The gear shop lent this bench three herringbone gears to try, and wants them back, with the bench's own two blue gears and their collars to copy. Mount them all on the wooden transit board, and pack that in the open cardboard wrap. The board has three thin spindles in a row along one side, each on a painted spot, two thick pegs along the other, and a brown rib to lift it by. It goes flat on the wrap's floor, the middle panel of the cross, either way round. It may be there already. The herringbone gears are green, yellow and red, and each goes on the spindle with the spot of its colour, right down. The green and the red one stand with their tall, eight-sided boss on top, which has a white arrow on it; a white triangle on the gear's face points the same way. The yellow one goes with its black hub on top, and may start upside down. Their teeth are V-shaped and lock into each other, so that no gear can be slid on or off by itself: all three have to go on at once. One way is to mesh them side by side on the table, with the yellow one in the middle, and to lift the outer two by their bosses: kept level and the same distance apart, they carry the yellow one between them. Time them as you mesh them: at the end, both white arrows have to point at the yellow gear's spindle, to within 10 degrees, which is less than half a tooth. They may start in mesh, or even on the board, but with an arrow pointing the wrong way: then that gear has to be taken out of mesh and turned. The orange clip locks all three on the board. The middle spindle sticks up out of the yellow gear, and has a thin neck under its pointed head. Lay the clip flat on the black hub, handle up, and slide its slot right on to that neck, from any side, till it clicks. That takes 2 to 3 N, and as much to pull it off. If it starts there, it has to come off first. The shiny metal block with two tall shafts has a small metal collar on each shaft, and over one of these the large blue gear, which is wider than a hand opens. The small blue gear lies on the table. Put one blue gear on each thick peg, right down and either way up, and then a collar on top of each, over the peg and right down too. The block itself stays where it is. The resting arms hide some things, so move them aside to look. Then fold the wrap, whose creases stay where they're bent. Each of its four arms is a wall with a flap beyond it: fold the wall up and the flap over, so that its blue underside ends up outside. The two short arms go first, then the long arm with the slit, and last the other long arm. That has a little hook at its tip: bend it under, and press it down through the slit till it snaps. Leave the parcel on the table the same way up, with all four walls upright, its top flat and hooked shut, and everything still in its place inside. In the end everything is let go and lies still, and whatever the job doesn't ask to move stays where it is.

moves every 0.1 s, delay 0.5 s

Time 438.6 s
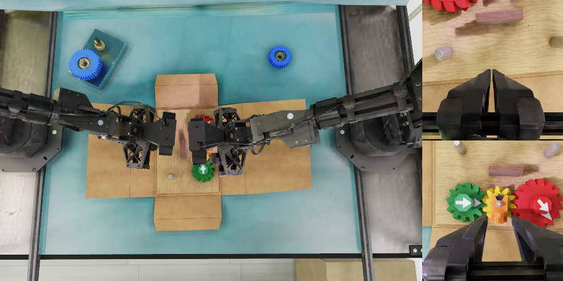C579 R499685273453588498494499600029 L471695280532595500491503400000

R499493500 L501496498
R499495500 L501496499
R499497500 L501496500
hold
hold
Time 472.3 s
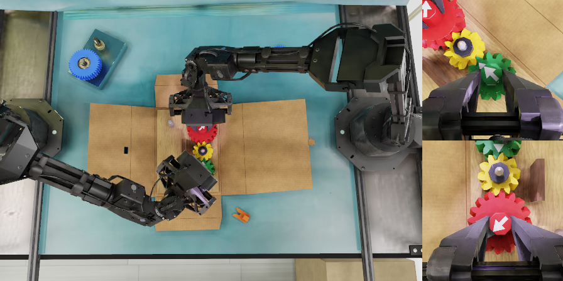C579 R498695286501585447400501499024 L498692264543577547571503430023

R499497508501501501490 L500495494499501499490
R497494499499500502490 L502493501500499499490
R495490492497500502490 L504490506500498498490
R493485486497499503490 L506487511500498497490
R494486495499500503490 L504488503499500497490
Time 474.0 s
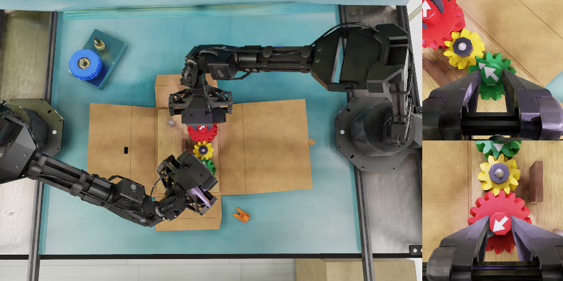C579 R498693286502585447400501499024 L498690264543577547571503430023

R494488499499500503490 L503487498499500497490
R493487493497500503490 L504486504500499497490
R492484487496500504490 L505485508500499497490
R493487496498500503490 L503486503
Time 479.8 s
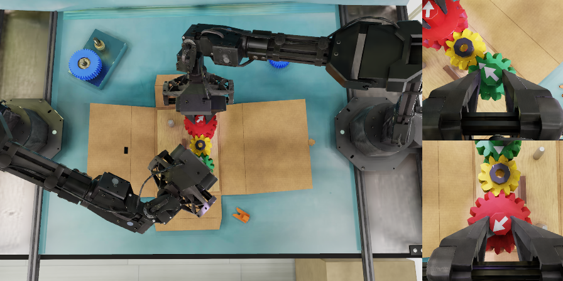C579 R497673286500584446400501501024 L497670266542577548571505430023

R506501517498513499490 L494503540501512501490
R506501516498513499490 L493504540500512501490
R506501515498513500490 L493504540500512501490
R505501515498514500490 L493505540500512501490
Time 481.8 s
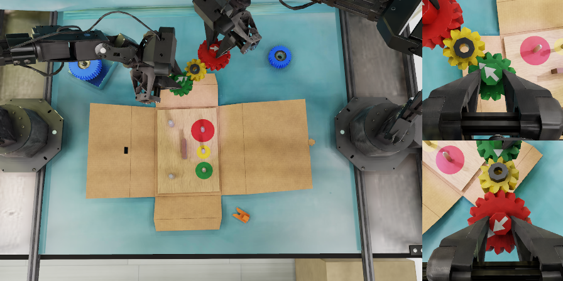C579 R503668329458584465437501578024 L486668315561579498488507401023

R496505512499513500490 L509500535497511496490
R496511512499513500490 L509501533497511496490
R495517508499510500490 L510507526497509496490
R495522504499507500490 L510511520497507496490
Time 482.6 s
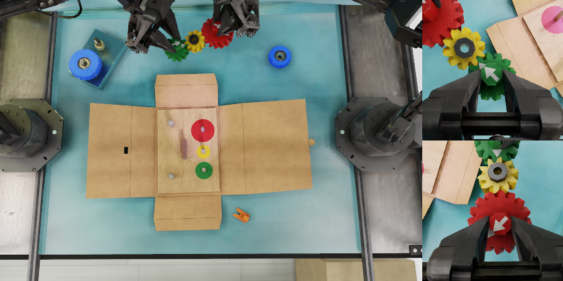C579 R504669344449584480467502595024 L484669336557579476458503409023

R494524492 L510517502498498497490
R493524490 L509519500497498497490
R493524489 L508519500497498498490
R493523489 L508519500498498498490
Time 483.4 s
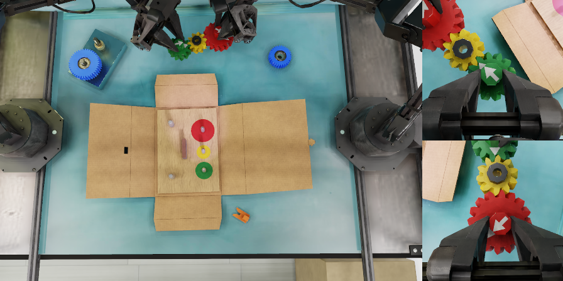C579 R504681348449585485475502597024 L485679341556578471451503413023

R496524491499499499490 L505520500498498499490
R497522491 L504519500498498499490
R497520492 L504517500497498499490
R499515493500499499490 L503512500498498499490
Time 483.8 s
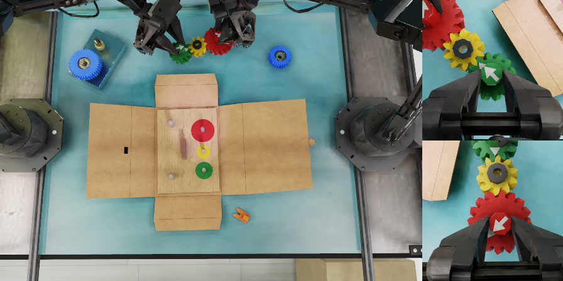C579 R504687348449584485475502597024 L485685341556578472451503413023

R500511494 L503508499
R501510495500498498490 L502506499498499500490
R502508496501498498490 L500506499
R504509497501498498490 L500506500499500500490
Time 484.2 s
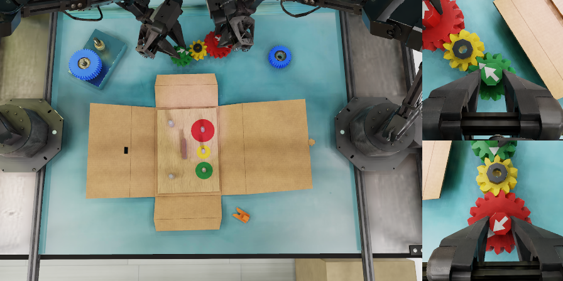C579 R504692349449585486476502597024 L485690342556578472451504413023

R504508499501498498490 L501505499
R504508499 L502505499
R503507498 L502504499
R503508496 L501505499
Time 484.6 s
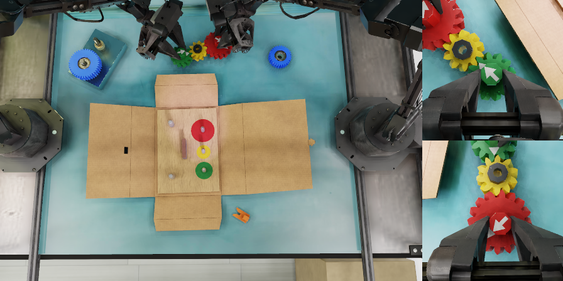C579 R504694349449585486476501597024 L485692342556578472451504413023

R502508497 L502505499
R503509496 L502506500
R503510497 L501505500
R502507498 L501503499
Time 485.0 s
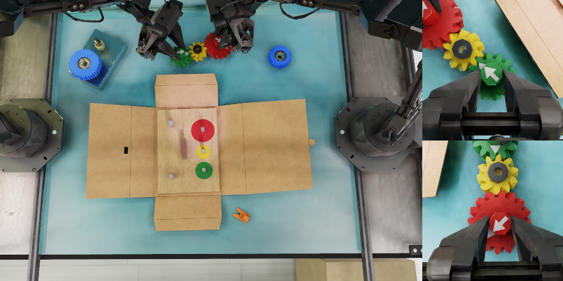C579 R505694349449585487475500597024 L484692342555579473450505413023

R501504499
R500503499
R500503499
R501503499
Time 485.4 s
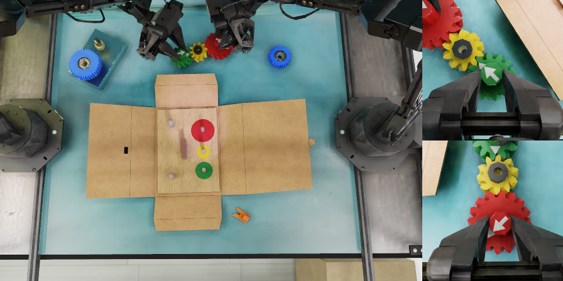C579 R505695349450585487475500597024 L485693342556578472451504413023

hold
hold
hold
hold
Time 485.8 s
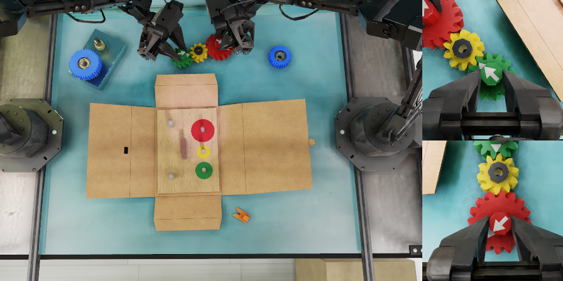C579 R505696349450586486475500597024 L485694342556578472451504413023

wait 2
R500501500 L499501500
L499502500
R500502499 L500502500
R500502500 L500502501
R499502500 L500503500
R500500500 L500500500
hold
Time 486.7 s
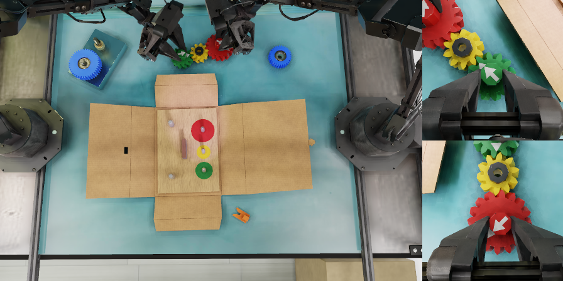C579 R506696348450586486474501597024 L485694342556578472451503413023

hold
hold
hold
R501499500
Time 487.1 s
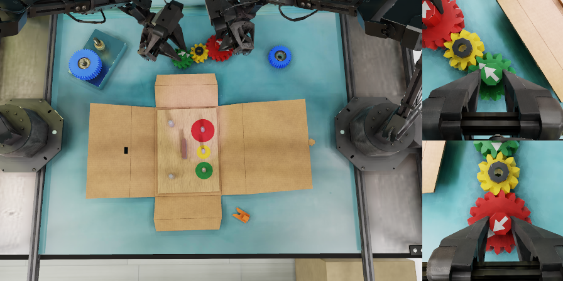C579 R505697348450586486474501597024 L485694342556578472451504413023

R502499500
R503499501
R503499501
R504499501
R504499501
R505498502
R506498502
R506498502
R508498503
R509498504
R509497504
R510496506
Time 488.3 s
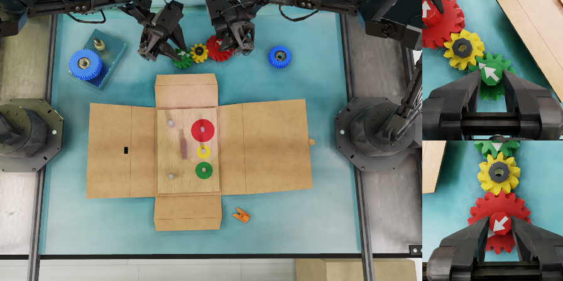C579 R506697348450585486474501597024 L485694342556578472451504413023

R511495506501503500490
R512494507501506500490
R511491507501512500490
R509489508501518500490
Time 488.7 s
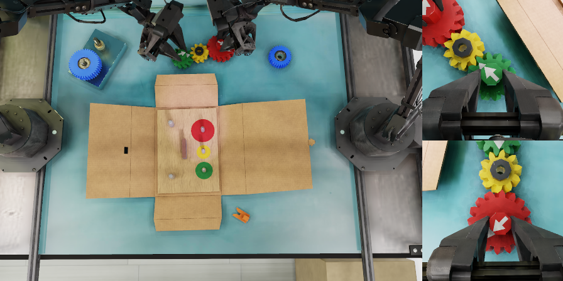C579 R507697348450585486474501596024 L485694342556578472451504413023

R506488507502521500490
R502489505502522501490
R500491503502522501490
R499492502503521501490
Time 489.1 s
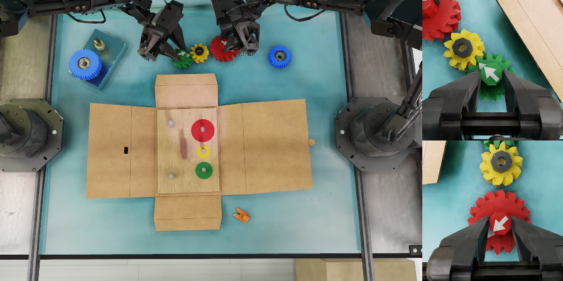C579 R509697348450586486476502597024 L485694342556578472451504413023

R499492502503521501490
R499492502503521501490
R499493503503521500490
R499492504504520500490
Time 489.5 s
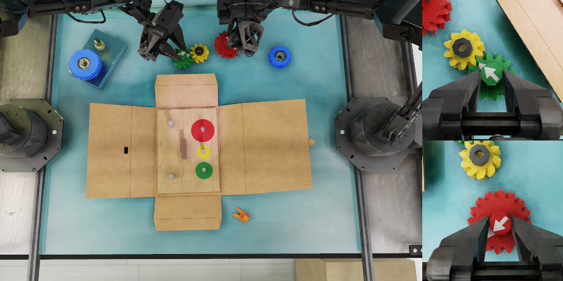C579 R511696351450587500505503600024 L485694342556578472451504413023

R499492504504520501490
R498491503504519501490
R499492504504519501490
R498491504505518500490
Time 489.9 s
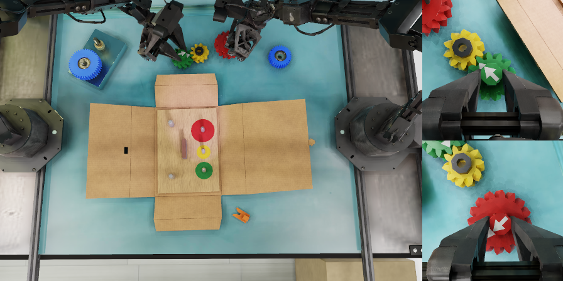C579 R511696352453587515533502594024 L485694342556578472451504413023

R498491504505519500490
R498491504504519500490
R497491505504518500490
R496491507504518500490
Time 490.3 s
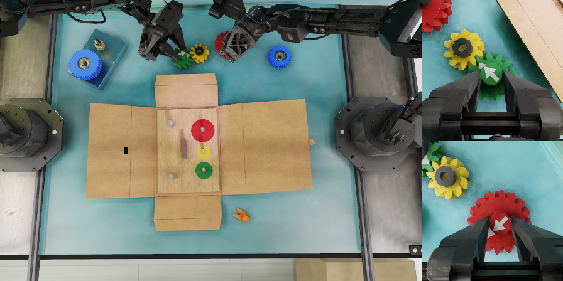C579 R512696353460588528559502580024 L485694342556578472451504413023

R496494505504519500490
R496496505504520500490
R495498504503517500490
R494500505503513500490
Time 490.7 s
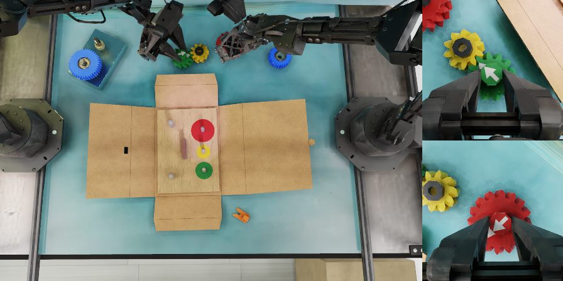C579 R513696353469588537578500563024 L485694342556578472451504413023

R495500505503507500490
R495499505503502500490
R495498505
R495497505
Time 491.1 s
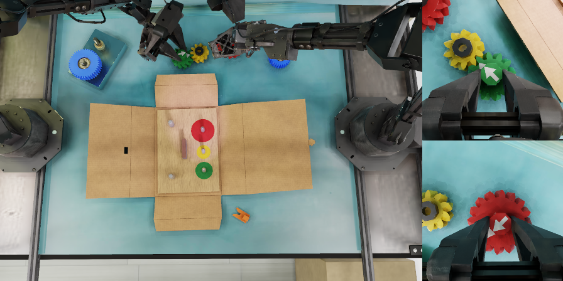C579 R514695354483587546593499537024 L485694342556578472451504413023

R495498505
R495499504
R496499504
R497499504
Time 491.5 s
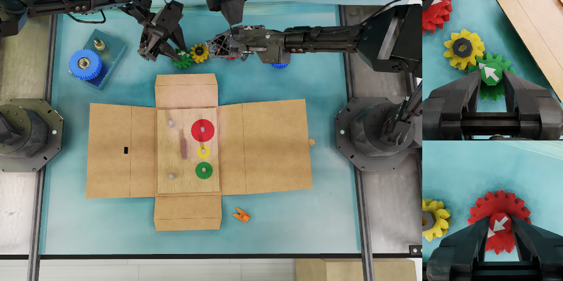C579 R514697355488587549596497528024 L485694342556578472451504413023

R497499504
R497499504
R497498504
R498498503
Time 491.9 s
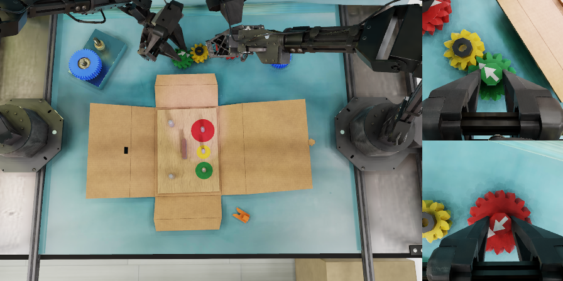C579 R514697355488586549596497528024 L485694342556578472451504413024

R498499502
R498499501
hold
hold
hold
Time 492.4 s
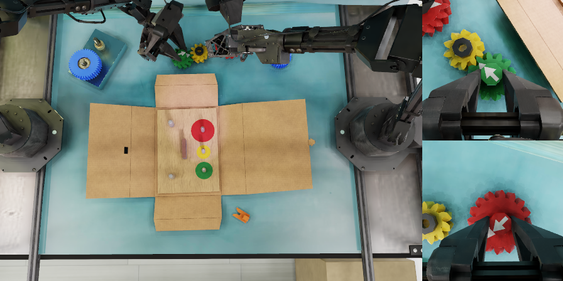C579 R513697355488586550596497529024 L485694342556578472451504413024

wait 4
R500499501500500500525
R500499500500500501525
R500499500500500501520
hold
R501492499
R501484499
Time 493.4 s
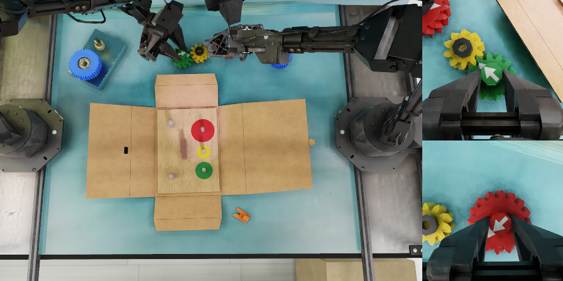C579 R513697356487586550596497529025 L485694342556578472451504413024

R501478499
R499474500
R499479501499494499500
R498484501497487498500
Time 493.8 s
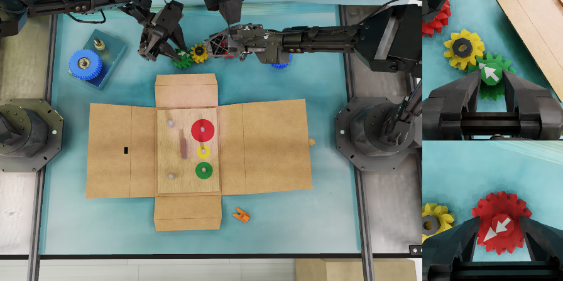C579 R512697356487586550596498529047 L485694342556578472451504413024

R500490502496483497500
R500491503495483498500
R499493503495482499500
R498493502496481500500
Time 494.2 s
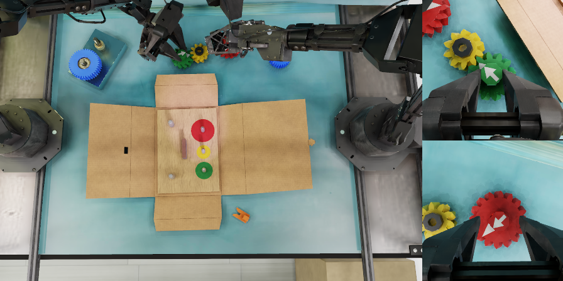C579 R513691355487586549595497530047 L485694342556578472451504413024

R498493502496481501500
R498493502496482501500
R498493502497481501500
R498493502497481501500
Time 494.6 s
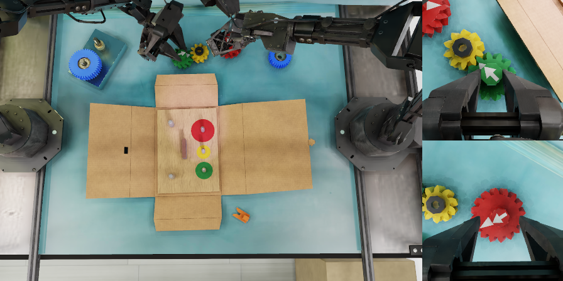C579 R512690354483590541586493551047 L485694342556578472451504413024

R498492502497481503500
R499493502497482503500
R499494502497482503500
R498493501498481504500
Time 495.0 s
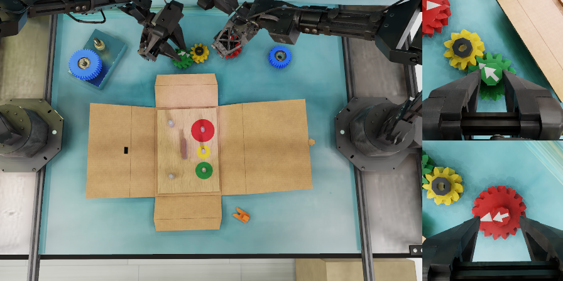C579 R512690353476592530569494572047 L485694342556578472451504413024

R498494501498481504500
R499495501498481504500
R499496501498482505500
R499497501497482505500
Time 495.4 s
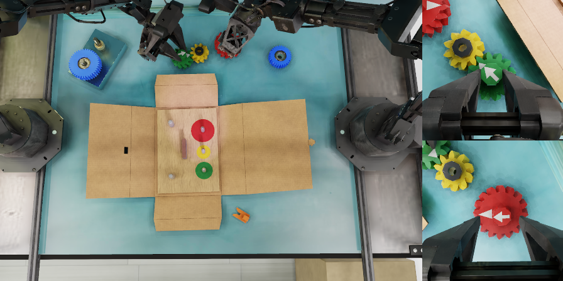C579 R512690352469593519547498588047 L485694342556578472451504413024

R499498502498482506500
R499499501498481506500
R499500501498482506500
R499500500498482507500
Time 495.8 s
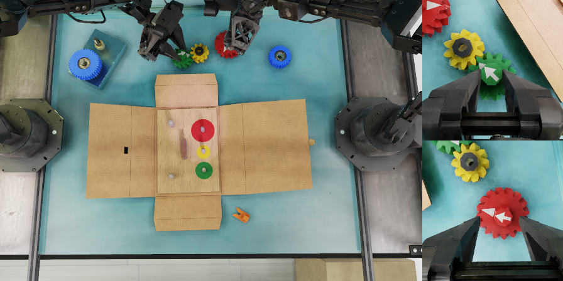C579 R512688351463592508521500598047 L485694342556578472451504413024

R499500500499483507500
R499499501499483508500
R499499501499490505500
R499499501498497503500
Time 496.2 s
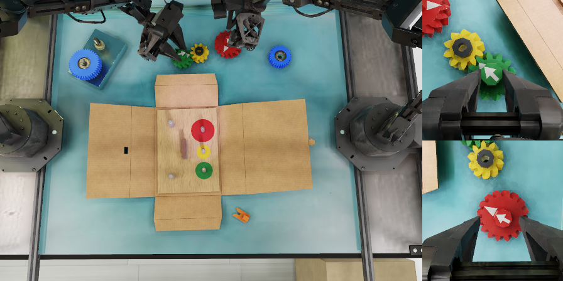C579 R512687350457590496495501600047 L485694342556578472451504413024

R498499500
hold
hold
hold
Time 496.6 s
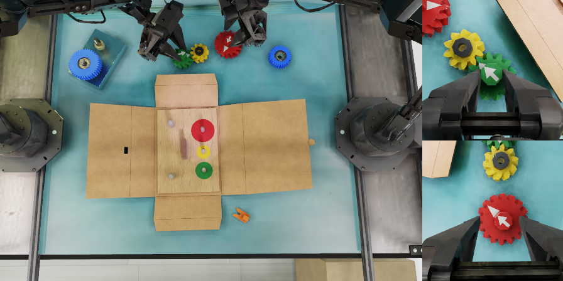C579 R512687349452587486472500596047 L485694342556578472451504413024

hold
hold
hold
hold
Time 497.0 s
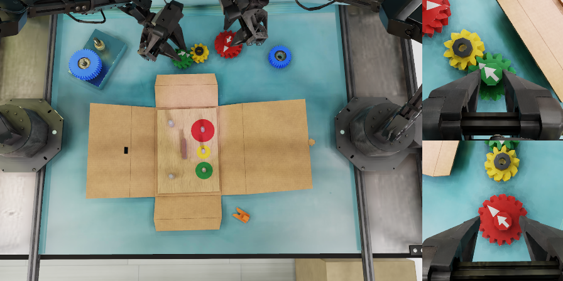C579 R512687349452586485470500595047 L485694342556578472451504413024

hold
hold
R500505502
R501510505500501500500
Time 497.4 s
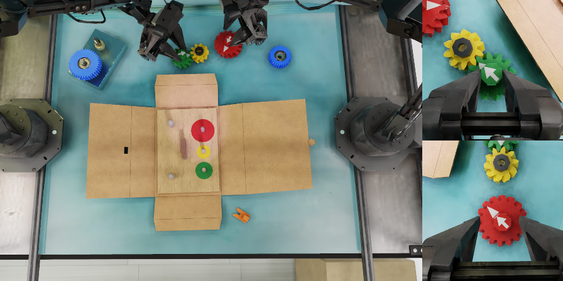C579 R512687349451586484470501596047 L485694342556578472451504413024

R502513505
R501514504
R500514501
R501514500
R502512498
R503512497
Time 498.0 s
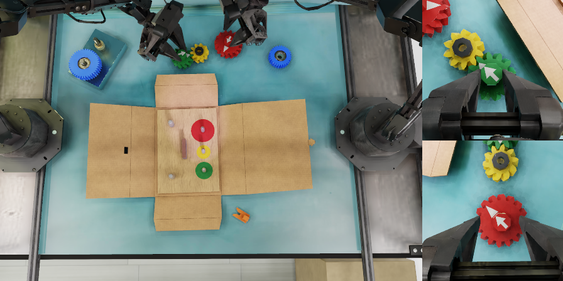C579 R512688350451585484471501596047 L485694342556578472451504413024

R504512497
R503513497
R504511497
R503508496
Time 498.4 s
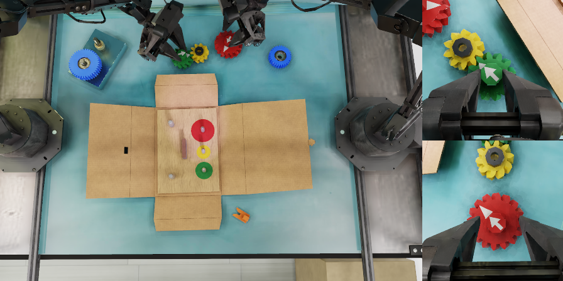C579 R511692352450585485471500596047 L485694342556578472451504413024

R503505496
R503505496
R503504496
R503503496
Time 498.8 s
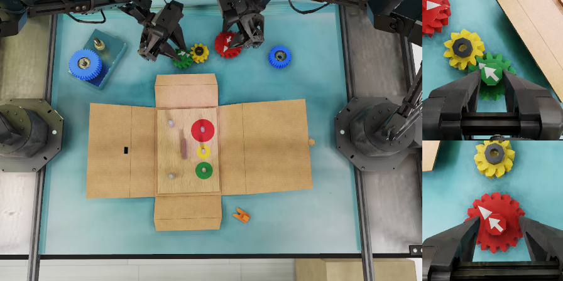C579 R511695352450585485471500596047 L485694342556578472451504413024

R503503498
R501501498
hold
hold
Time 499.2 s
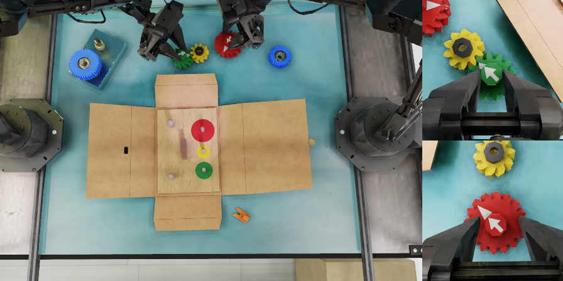C579 R511696352450585485471500596047 L485694342556578472451504413024

hold
hold
hold
hold
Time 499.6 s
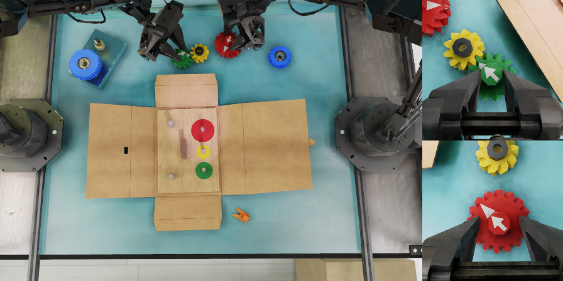C579 R512697351450585484471501596047 L485694342556578472451504413024

hold
R500499500500501501460
R500499500500501500460
R500500500500500500467
R500499500501500500478
R500499500500500500478
R500499500500500500478
hold
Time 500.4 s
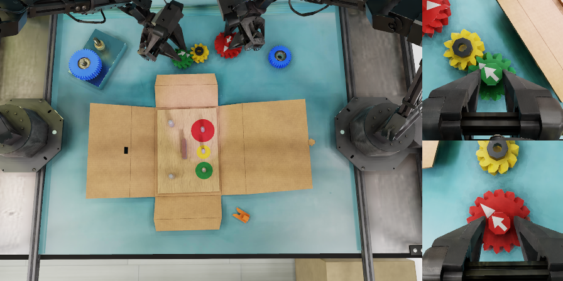C579 R512697351450585484472501596028 L485694342556578472451504413024

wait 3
R500489500
R500480500
R498478501501507500490
R496482502502514499490
R495489500502518499490
R495495497501518499490
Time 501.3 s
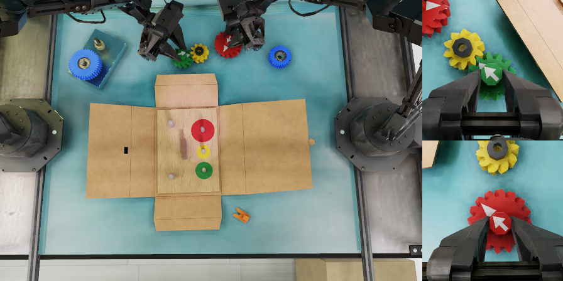C579 R512697351451586484472501596024 L485694342556578472451504413024

R495497497501519499490
R496498498502519499490
R496497499503519500490
R496498497502519501490
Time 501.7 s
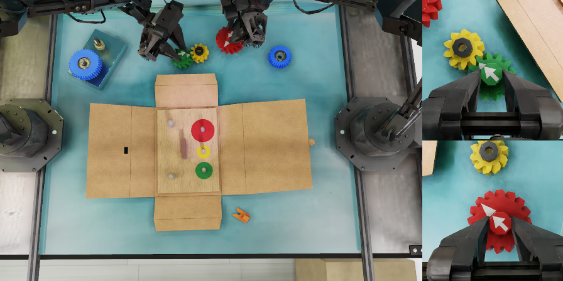C579 R513692352451586489481502598024 L485694342556578472451504413024

R496497498502519502490
R496498499503519503490
R496498498503518503490
R497498499503518503490
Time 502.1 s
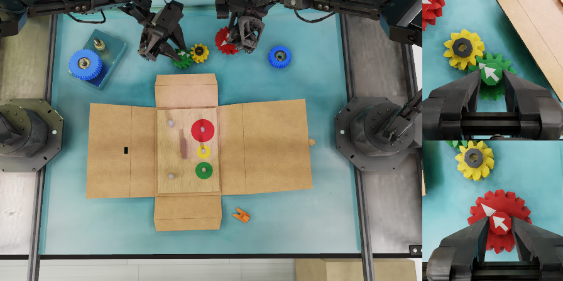C579 R512692352453588503510502599024 L485694342556578472451504413024

R496496500503511503490
R496496500503503502490
R497497500
R497498500
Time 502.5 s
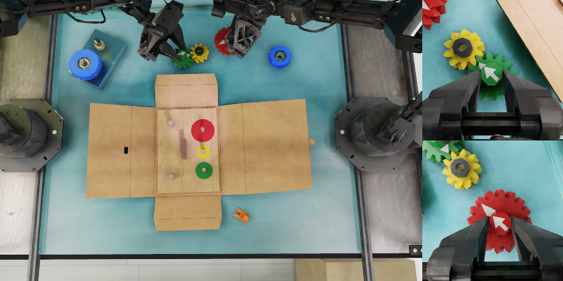C579 R511692353454588515533501594024 L485694342556578472451504413024

R497497500
R497497500
R497497500
hold
